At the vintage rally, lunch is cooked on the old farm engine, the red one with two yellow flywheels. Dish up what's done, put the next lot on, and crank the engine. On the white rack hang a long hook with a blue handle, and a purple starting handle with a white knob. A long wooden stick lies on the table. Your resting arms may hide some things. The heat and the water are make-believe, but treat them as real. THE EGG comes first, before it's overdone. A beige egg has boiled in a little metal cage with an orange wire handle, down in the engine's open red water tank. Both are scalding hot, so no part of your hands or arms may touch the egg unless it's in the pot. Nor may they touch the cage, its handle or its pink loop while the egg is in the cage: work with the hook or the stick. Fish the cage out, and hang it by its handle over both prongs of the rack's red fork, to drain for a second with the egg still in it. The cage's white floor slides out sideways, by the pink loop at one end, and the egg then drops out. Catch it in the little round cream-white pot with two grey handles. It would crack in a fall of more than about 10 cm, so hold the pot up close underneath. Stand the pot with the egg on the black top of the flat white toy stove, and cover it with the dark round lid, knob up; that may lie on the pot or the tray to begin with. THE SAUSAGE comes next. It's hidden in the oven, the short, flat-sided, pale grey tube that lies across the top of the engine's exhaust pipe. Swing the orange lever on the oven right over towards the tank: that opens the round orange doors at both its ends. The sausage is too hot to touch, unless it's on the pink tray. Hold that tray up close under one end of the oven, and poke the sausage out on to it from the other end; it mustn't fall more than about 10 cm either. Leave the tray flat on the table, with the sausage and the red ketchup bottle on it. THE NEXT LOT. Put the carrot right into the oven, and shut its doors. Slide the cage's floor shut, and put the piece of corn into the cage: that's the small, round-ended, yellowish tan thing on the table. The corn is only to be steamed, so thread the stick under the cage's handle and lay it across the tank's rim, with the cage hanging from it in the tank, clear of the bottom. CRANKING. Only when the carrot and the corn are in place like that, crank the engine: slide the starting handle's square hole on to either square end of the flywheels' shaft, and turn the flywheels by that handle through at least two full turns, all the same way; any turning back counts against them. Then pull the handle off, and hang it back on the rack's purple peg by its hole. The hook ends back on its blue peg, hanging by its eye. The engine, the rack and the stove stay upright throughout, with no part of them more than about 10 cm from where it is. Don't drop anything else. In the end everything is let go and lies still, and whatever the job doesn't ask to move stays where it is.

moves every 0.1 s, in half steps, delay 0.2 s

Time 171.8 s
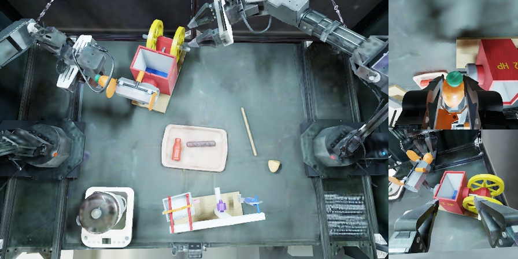C577 R498657355410541487497526597062 L439672323544589486531500595024

L517502496
L515502496
L516502497
L512500498
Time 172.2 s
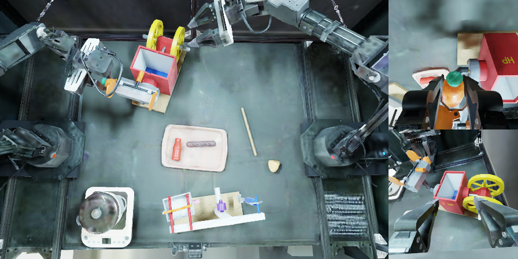C577 R498657355410541487497526597062 L443672321544589485531500595024

L510502500
L512500498
L513500500
L507500499
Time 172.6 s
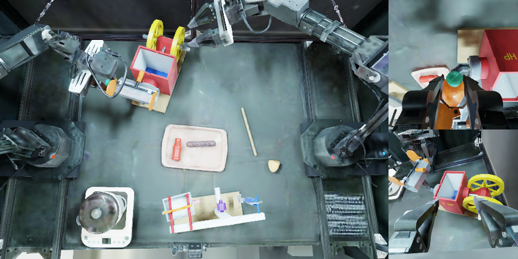C577 R498657355410541487497526597062 L446672321544589485531500595024

hold
L498500504
hold
L498500504
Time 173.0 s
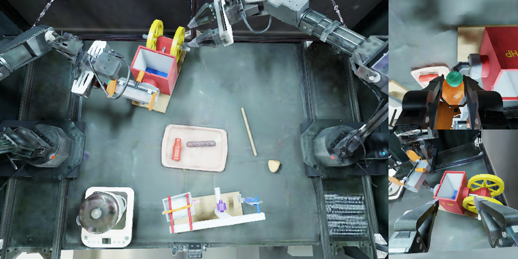C577 R498657355410541487497526597062 L447672320544589486531500595024

hold
hold
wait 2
L500500500499500498518
L500500500499500498518
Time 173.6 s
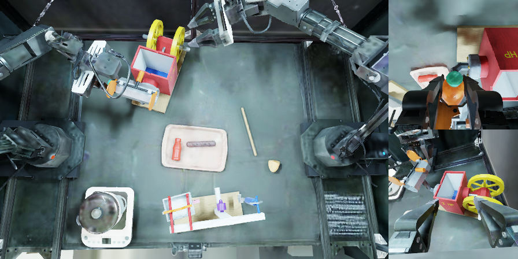C577 R498657355410541487497526597062 L447672321544589486531500595024

L500500500499500498514
hold
hold
hold
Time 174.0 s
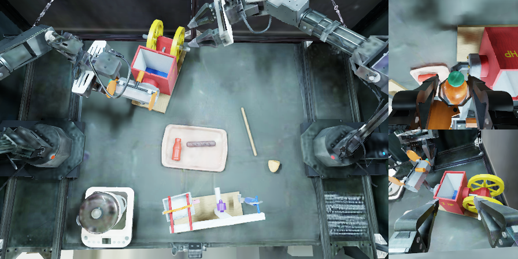C577 R498657355410541487497526597062 L447672320544589486531500595040

hold
hold
hold
hold
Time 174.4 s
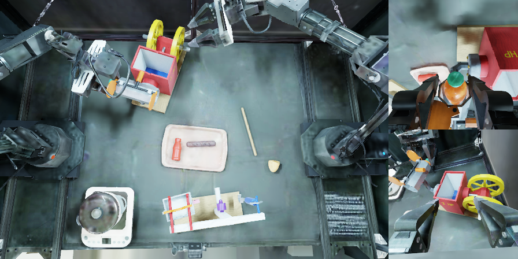C577 R498657355410541487497526597062 L447672321544589486531500595040

hold
L483502504499500498500
L465500511498500494500
L460500512496498485500
L467498507492498478500
L476498502489498470500
L479500499486498467500
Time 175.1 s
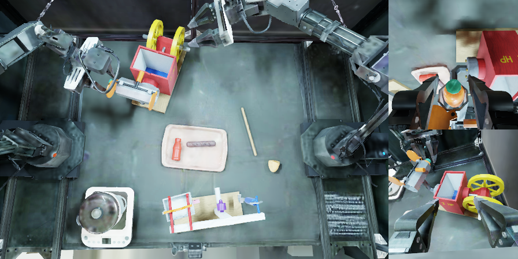C577 R498657355410541487497526597062 L442672323549586484532500595040

L479498499485498466500
L480500498484498464500
L487500497488498476460
L496502495492498491460
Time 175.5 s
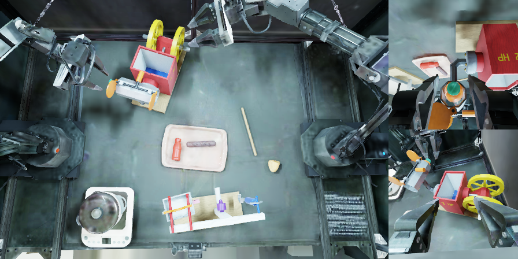C577 R498657355410541487497526597062 L438671324565573479531499595040

L502504490496500498474
L502504490496500498494
L504502492
L502504490
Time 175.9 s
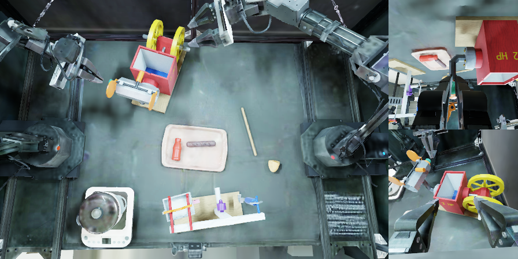C577 R498657355410541487497526597062 L437671325570567478530500595000

L502502493
L501502494
hold
hold
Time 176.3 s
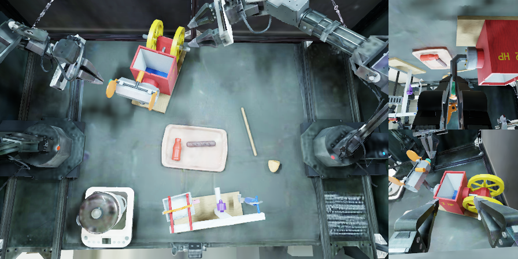C577 R498657355410541487497526597062 L437671324571567477530501595000

hold
L515500496
L528500490
L537498488
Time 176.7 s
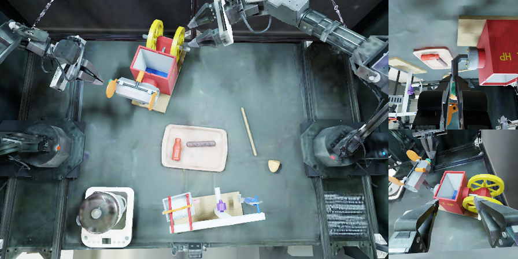C577 R498657355410541487497526597062 L437672323571567477530501595000

L537496488
L534498491
L529496494
L523498497
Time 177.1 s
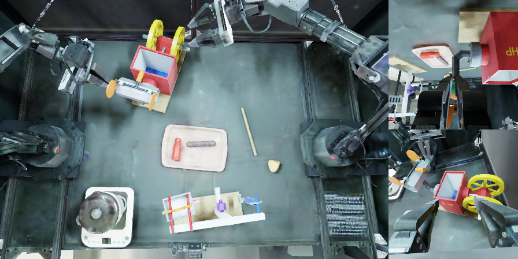C577 R498657355410541487497526597062 L443672321570567476531501595000

L514496499
L513498500
L513498500
L516496497
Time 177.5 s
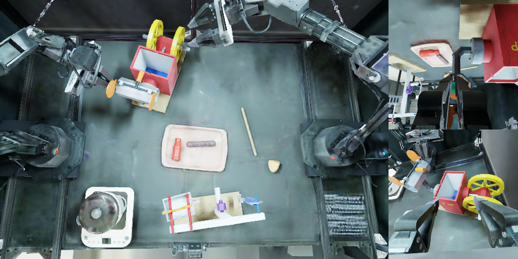C577 R498657355410541487497526597062 L447672320570567476531501595000

L516496497
L514498499
L508498501
L503498503
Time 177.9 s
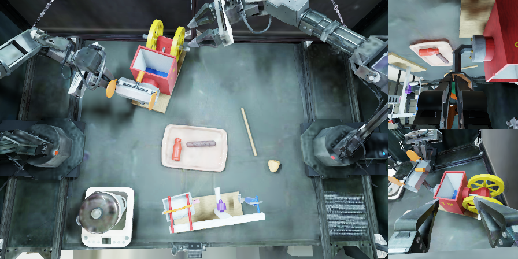C577 R498657355410541487497526597062 L450672319570567476531501595000

L501498504
L499496506
L501496504
L501496507
L501496504
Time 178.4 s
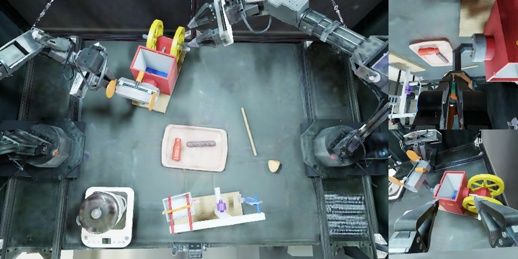C577 R498657355410541487497526597062 L450672319570567476531501595000

L500498503
L501496502
hold
L500498503
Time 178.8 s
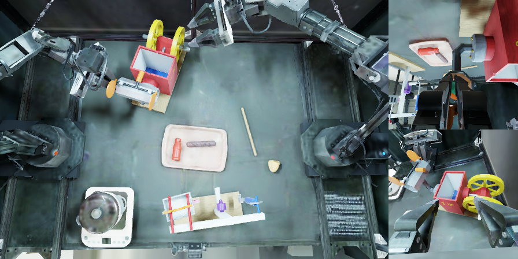C577 R498657355410541487497526597062 L450672319570567476531502595000

L500498503
hold
R518512478503488500500 L479498509
R537522457506476498500 L455498518
R543524452506476498500 L450500520
R547516446506474501500 L461494519505506503514
R552516440507470502500 L471488516509514505506
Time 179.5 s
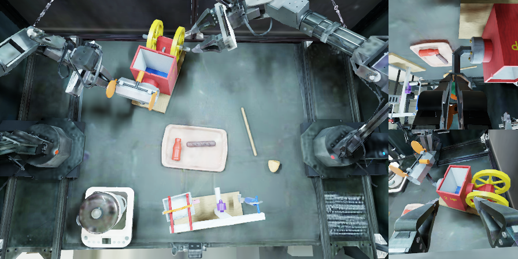C577 R501661351412542480490524596062 L446672320571567476530502595000

R547514444507474502500 L479486515511516504500
R548514445507474502500 L486486514511516504500
R552520437506470501500 L493486516512518506505
R550520444504472502500 L497488513511518507505
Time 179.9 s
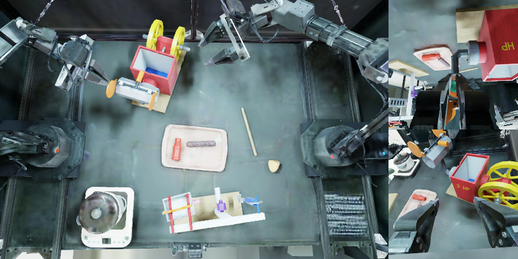C577 R509665342416543468474520594062 L442669323568569476537497593003

R551522443504472502500 L502486512513522507506
R553522439506470501500 L509482511516528507505
R549520442506472501500 L509482511515526506500
R550524441506472501500 L511486507513526507500
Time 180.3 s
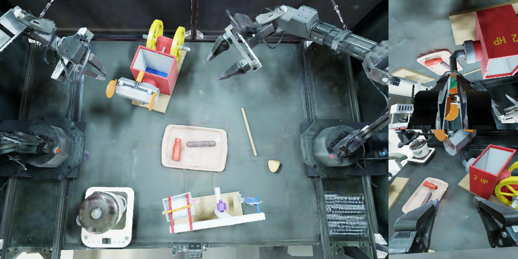C577 R517669333422543455457516589062 L441666326562574475547491588008

R553526439506470501500 L512486508516528507500
R550524444504474502500 L511488507513526507500
R551526443503472500500 L511490504513526507507
R554526440504470499500 L511490504515528506507
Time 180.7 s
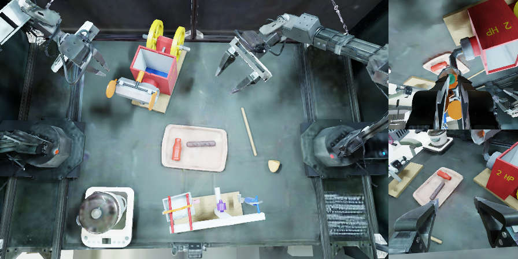C577 R525673323430545444442512581062 L443663327555579473560485579009

R551524443504472499500 L511492504512526506505
R554526440504472499500 L511492504512528506505
R556528436504468499500 L514490504513530507500
R552526440504470499500 L511492501512528506500
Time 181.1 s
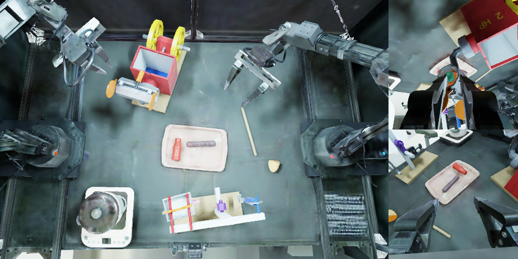C577 R534677314440546435430509571062 L444661328549583472572480567017

R552526437502470499500 L511492501513528507505
R555528432503468497500 L513490503513530507500
R551526436503470497500 L513492503512526508500
R552526434502468499500 L513492503512526508500
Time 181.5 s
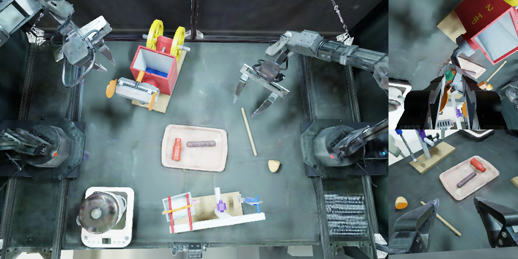C577 R542682306451549428419505559062 L446659329541586471582478552022

R557528433503468500500 L514490501513528510500
R552526437502470499500 L513492503510526510500
R553526436503470497500 L516490500512528511508
R557528430503466497500 L517490502512530511508
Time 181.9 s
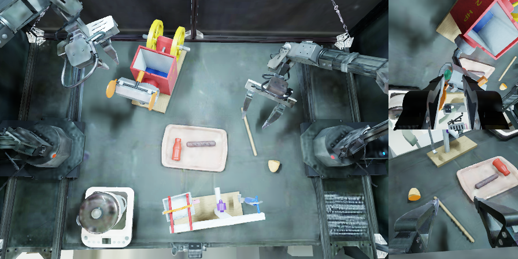C577 R550686296464551422410502544062 L448657329533590472590479537024

R553528436503470497500 L516490500513526510500
R555530437503470497500 L517490502513526510500
R559530434503468497500 L520490502514528511500
R556528439502470496500 L518492500512526511500
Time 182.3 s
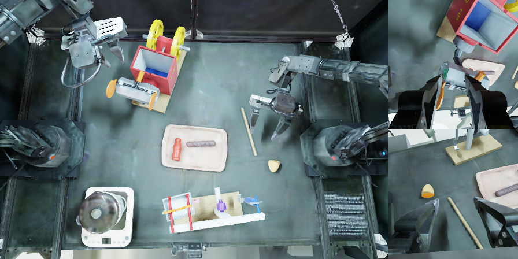C577 R558690287477554419404500528062 L451655329523594475596482521031

R559530439502468496500 L522492498512528511500
R560528444503468497500 L523496497512526511500
R560526446503470497500 L523498497512526511500
R544518462500480497500 L516498497509518508500
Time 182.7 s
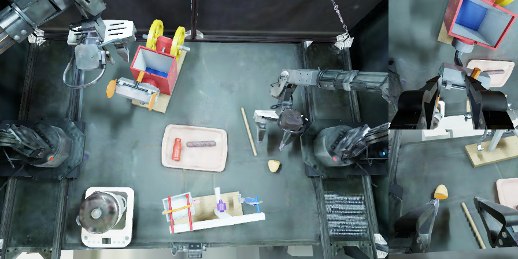C577 R566695278491557418401499511062 L455653329514597479599487504031

R528510477498490494500 L519500495509520508500
R519506485496496495500 L525502495512524508500
R517504489496496495500 L528504490510526510500
R516502487496496495500 L524504491509522508500
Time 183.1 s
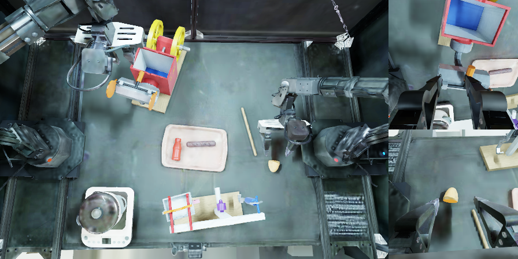C577 R570697273498558419400498501062 L458653329507598483599491492031

R514502489496496495500 L519504492508518506500
R512502490496496495500 L516504495508514506500
R508502494 L515504496505514506500
R505502496 L513504494505514506500
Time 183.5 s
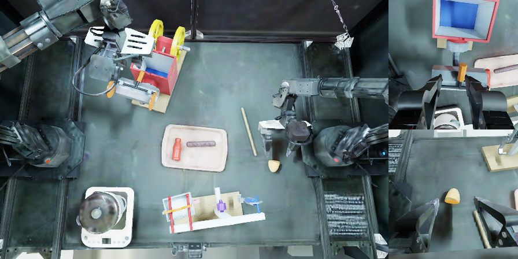C577 R572697272499558419400499500062 L462653327501599487598496479031

L513504494507514505500
L512502496505512503500
L507500496503508503500
hold
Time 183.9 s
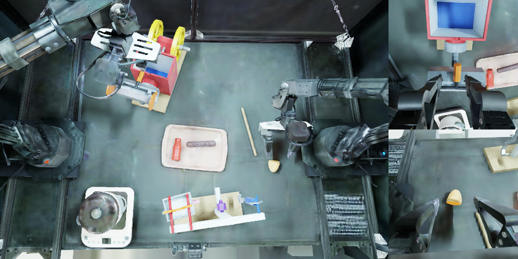C577 R572697272500557418400500500062 L465654326498599490596499473031

hold
hold
hold
hold
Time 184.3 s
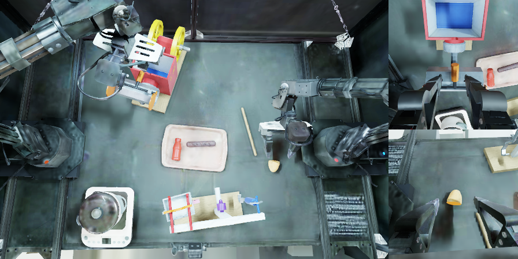C577 R572697272501557418400500499062 L465654326497600491596500471031

hold
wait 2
R501522492500510500500 L500518500
R500540484501518502500 L498530501
R500546484500520500500 L497538500
